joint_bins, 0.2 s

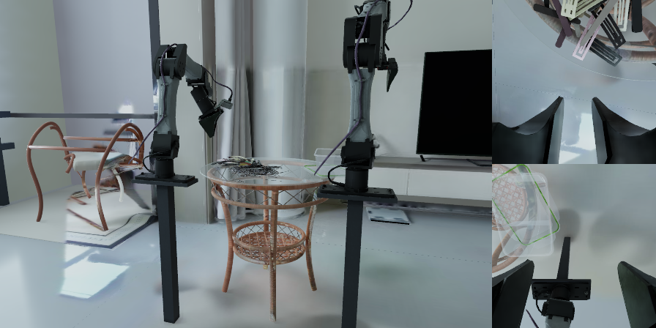R joints -11 85 110 -87 -5 -10, 271 -353 305, 47 -1 -88, 0 -100 2, 87. L joints 4 101 85 -67 28 83, 352 282 127, 15 -46 -88, -98 -17 -8, 28. Camera -959 -281 252, 94 29 -18, 30 -95 0

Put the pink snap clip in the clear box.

128 128 128 128 128 128 255 124 142 133 125 128 155 82
